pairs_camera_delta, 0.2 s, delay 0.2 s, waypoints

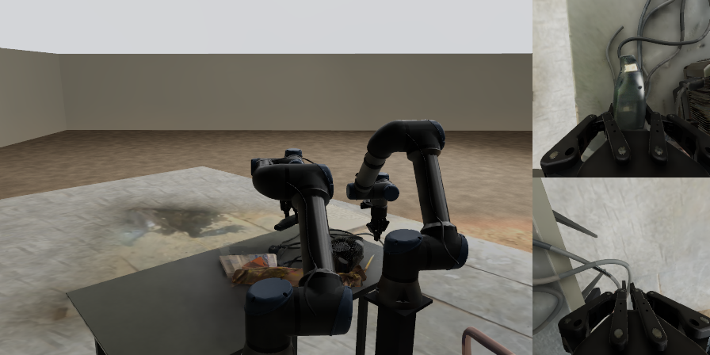R 536 294 2014, 0 97 24, 87 -12 47, 9. L 116 193 1865, 0 97 23, 68 17 -71, 57. Camera 743, 0 -97 -24

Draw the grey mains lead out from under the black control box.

R: position x=-41 y=-44 z=+79 rotation rx=+3.6 ry=-3.8 rz=-1.0 grip=-8 | L: position x=+0 y=-2 z=+0 rotation rx=+0.0 ry=-0.1 rz=+0.1 grip=-40
